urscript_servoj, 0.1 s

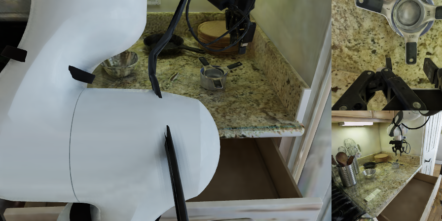R joints -7 38 -28 -86 17 122 41, 626 -350 130, 1 -5 -100, 98 18 0, 52. Camera -250 -54 522, 82 -8 -57, -9 -100 0
servoj([-0.1232, 0.6594, -0.4803, -1.4944, 0.2931, 2.1229, 0.7191])
rq_move(104)

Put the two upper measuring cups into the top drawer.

servoj([-0.1730, 0.7459, -0.4369, -1.3749, 0.3361, 2.0654, 0.6802])
rq_move(105)
